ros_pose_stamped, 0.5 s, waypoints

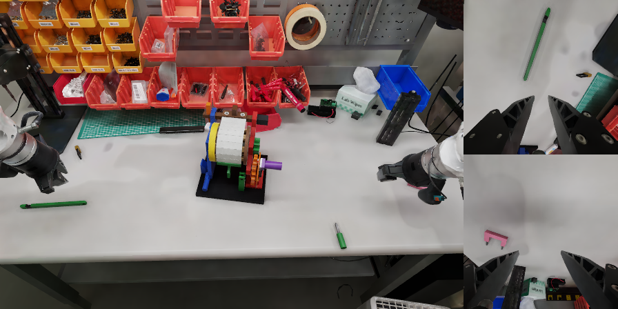R 578 -346 90, 44 5 -90, -12 99 0, 72. L 474 504 111, 33 0 -94, 81 50 29, 23. Camera 85 38 672, 67 7 -74, 10 -99 0
right_pose: {position: {x: 0.5784, y: -0.3460, z: 0.0896}, orientation: {x: -0.057, y: 0.973, z: 0.012, w: 0.225}}
right_gripper: {position: 0.0720}
left_pose: {position: {x: 0.4739, y: 0.5038, z: 0.1114}, orientation: {x: 0.490, y: 0.855, z: 0.086, w: 0.145}}
left_gripper: {position: 0.0225}

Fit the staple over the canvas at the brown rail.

right_pose: {position: {x: 0.5925, y: -0.4535, z: 0.0541}, orientation: {x: 0.181, y: 0.948, z: -0.052, w: 0.255}}
right_gripper: {position: 0.0716}
left_pose: {position: {x: 0.4204, y: 0.6509, z: 0.0623}, orientation: {x: 0.636, y: 0.766, z: 0.069, w: 0.057}}
left_gripper: {position: 0.0224}
